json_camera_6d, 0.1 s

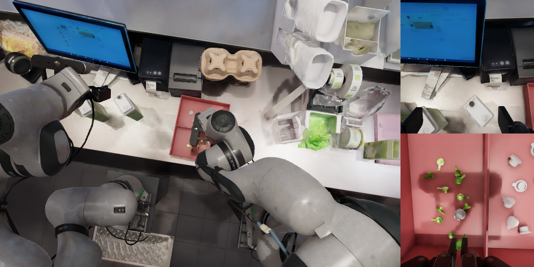R 60 28 1027, -1 18 98, 20 -96 17, 10. L -322 -141 728, 5 -36 93, 99 16 1, 89. Camera 1104, 0 -11 -99
{"right": {"position": [0.060, 0.028, 1.027], "rotation": [-0.979, -0.203, 0.023, 0.204, -0.963, 0.175], "gripper": 0.010}, "left": {"position": [-0.322, -0.141, 0.728], "rotation": [0.155, -0.918, -0.365, 0.987, 0.162, 0.010], "gripper": 0.089}}

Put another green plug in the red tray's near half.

{"right": {"position": [0.060, 0.065, 1.035], "rotation": [-0.982, -0.186, 0.015, 0.184, -0.952, 0.243], "gripper": 0.000}, "left": {"position": [-0.322, -0.141, 0.728], "rotation": [0.155, -0.918, -0.365, 0.987, 0.162, 0.010], "gripper": 0.089}}
